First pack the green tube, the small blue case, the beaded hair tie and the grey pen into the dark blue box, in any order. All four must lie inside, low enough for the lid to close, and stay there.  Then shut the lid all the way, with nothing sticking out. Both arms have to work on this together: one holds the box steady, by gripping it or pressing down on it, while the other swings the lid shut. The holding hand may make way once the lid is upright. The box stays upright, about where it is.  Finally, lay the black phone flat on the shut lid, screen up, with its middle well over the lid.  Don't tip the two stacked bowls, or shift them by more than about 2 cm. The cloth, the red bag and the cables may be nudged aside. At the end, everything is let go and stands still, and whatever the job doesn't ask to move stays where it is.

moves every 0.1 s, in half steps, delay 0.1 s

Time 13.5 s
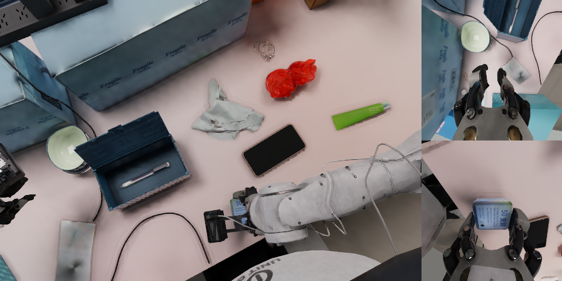C580 R520723243481598496475499597078e605660271 L406680254533590528566500425020e404600164

R425426533512436506490e417452574
R416428542514434507490
R404436547513434509490
R398444546511436510490
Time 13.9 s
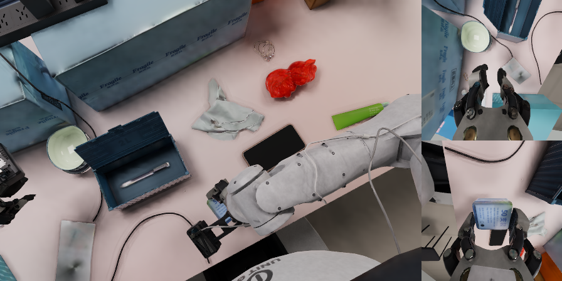C580 R506709248480598493432491573078e590652282 L406680254533590528566500425020e404600164

R391454550508438511490e411426547
R390464547506436510490e412418540
R397474553508436506490
R399482547504436506490
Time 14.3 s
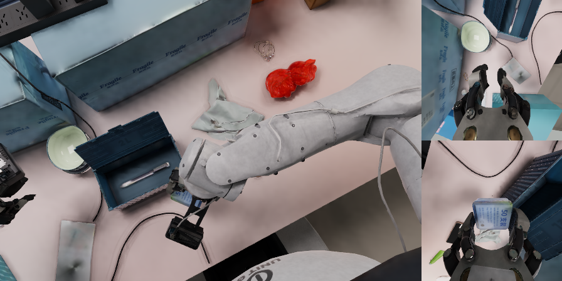C580 R485701256479597487406484531078e573639290 L406680254533590528566500425020e404600164

R405492541498436504490
R411498556504424500490e353296483
R420504565508412493490e338324444
R430506567509400487490e323352407
